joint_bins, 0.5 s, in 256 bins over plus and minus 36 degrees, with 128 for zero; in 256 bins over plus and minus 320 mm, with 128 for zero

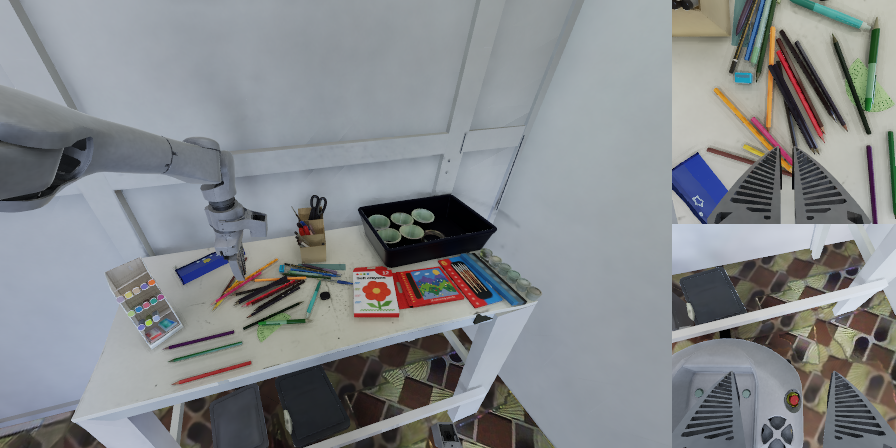R joints -82 1 -1 -102 0 -54 0, 242 -213 -280, 26 2 -96, 1 -100 -2, 119. L joints -50 33 133 -66 -39 27 -58, 608 297 68, 1 4 -100, -99 -11 -1, 15. Base. Camera 55 23 647, 81 0 -59, -1 -100 -1

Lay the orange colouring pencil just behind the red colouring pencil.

128 128 128 128 128 128 128 253 148 102 103 154 148 139 122 34 128 128 127
